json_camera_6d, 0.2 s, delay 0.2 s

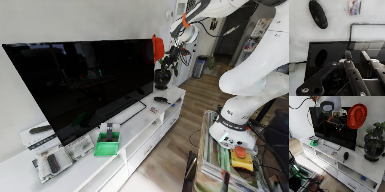R 194 -246 903, -32 79 53, -58 28 -77, 21. Camera 678, 3 -85 -53
{"arm": {"position": [0.194, -0.246, 0.903], "rotation": [0.750, 0.551, -0.367, -0.579, 0.278, -0.766], "gripper": 0.021}}

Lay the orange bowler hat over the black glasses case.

{"arm": {"position": [0.190, -0.341, 0.874], "rotation": [0.523, 0.698, -0.489, -0.731, 0.072, -0.679], "gripper": 0.020}}
